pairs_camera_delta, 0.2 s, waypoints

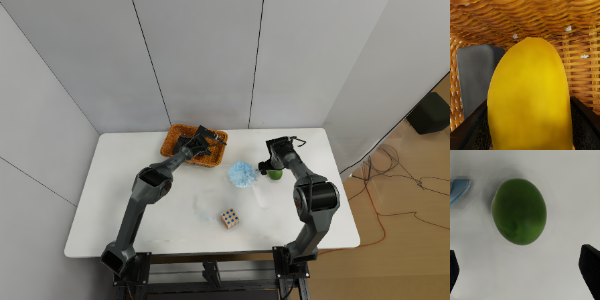R 223 77 1029, 13 36 93, 96 -28 -2, 100. L -154 -13 1149, -25 6 97, 87 45 20, 58. Camera 1020, -1 -54 -84

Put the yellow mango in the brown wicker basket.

R: position x=+0 y=-3 z=+2 rotation rx=+0.1 ry=+0.1 rz=-0.7 | L: position x=-1 y=+0 z=+18 rotation rx=+2.2 ry=-0.6 rz=-0.9 grip=-40
